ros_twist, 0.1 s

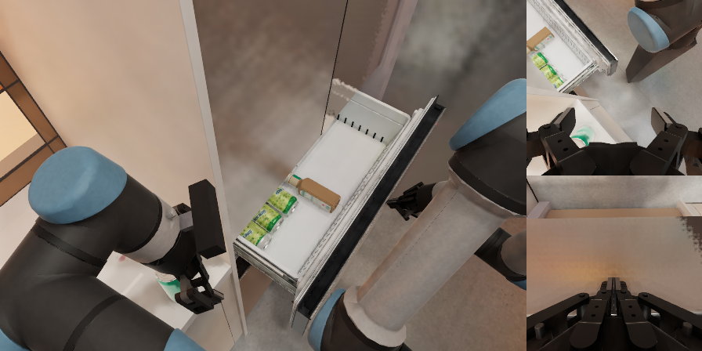R 415 -552 188, 49 29 -82, -51 86 0, 1. L 286 -14 577, -9 -33 -94, -98 18 3, 84. Camera 70 -8 1152, 50 -21 -84, -39 -92 0

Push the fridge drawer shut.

right_twist: {linear: {x: 0.047, y: 0.028, z: 0.000}, angular: {x: 0.00, y: 0.00, z: 0.00}}
right_gripper: {position: 0.000}
left_twist: {linear: {x: 0.000, y: 0.000, z: 0.000}, angular: {x: 0.00, y: 0.00, z: 0.00}}
left_gripper: {position: 0.085}
